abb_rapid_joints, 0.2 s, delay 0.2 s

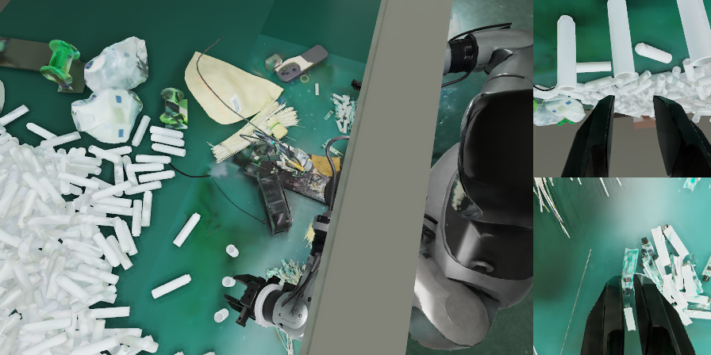R joints 13 -73 -8 -31 -4 24 75, 145 -257 51, -1 17 -99, 99 -11 -3, 7. L joints -105 -27 125 -46 -71 18 83, 278 213 111, 72 4 -69, 7 99 13, 28. Camera 224 182 705, 12 -30 -95, -93 -37 0
T_ROB_R: MoveAbsJ [13.3,-73.2,-8.5,-30.9,-4.2,23.6,74.7], vmax, fine, tool0;
T_ROB_R: g_MoveTo 7.2;
T_ROB_L: MoveAbsJ [-104.9,-27.2,125.4,-46.3,-70.8,17.5,83.4], vmax, fine, tool0;
T_ROB_L: g_MoveTo 27.9;

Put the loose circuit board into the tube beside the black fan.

T_ROB_R: MoveAbsJ [5.8,-77.2,-11.7,-35.9,11.4,27.0,76.5], vmax, fine, tool0;
T_ROB_R: g_MoveTo 0.0;
T_ROB_L: MoveAbsJ [-99.5,-19.3,102.7,-35.3,-59.2,45.9,82.2], vmax, fine, tool0;
T_ROB_L: g_MoveTo 27.8;
